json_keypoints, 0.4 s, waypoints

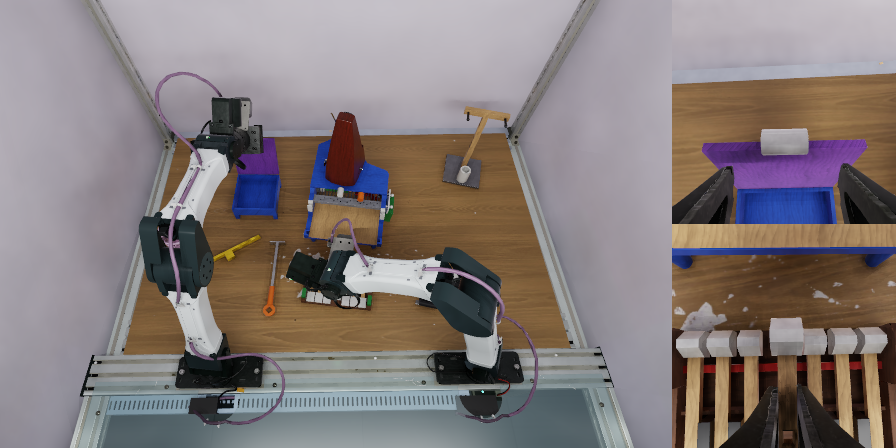R 230 16 70, 53 -8 -84, -15 -99 1, 9. L 550 254 218, 75 -2 -66, -3 -100 0, 55. Camera -146 26 968, 50 0 -87, -1 -100 -1
{"right": {"points": [166.4, 26.4, 171.3, 232.3, 30.9, 70.0, 228.0, 1.9, 70.2]}, "left": {"points": [459.9, 257.2, 297.4, 548.8, 216.7, 218.2, 551.4, 291.7, 218.3]}}

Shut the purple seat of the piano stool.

{"right": {"points": [166.3, 26.2, 154.2, 230.6, 27.5, 52.4, 227.9, 7.7, 52.4]}, "left": {"points": [458.5, 257.8, 297.0, 546.8, 216.5, 217.5, 549.6, 292.0, 217.3]}}
